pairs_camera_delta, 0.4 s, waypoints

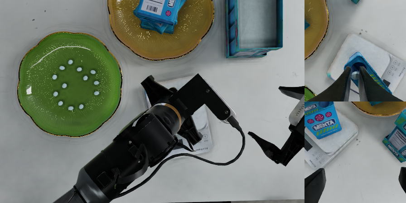R 229 23 642, -52 -34 78, 56 -83 0, 99. L 55 -1 655, 27 -22 94, 65 76 -1, 10. Camera 805, -2 0 -100

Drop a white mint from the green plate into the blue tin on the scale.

R: position x=+0 y=+0 z=+0 rotation rx=+0.1 ry=+0.0 rz=+0.0 grip=+1 | L: position x=+3 y=+0 z=-3 rotation rx=+0.1 ry=+0.4 rz=+0.0 grip=-6
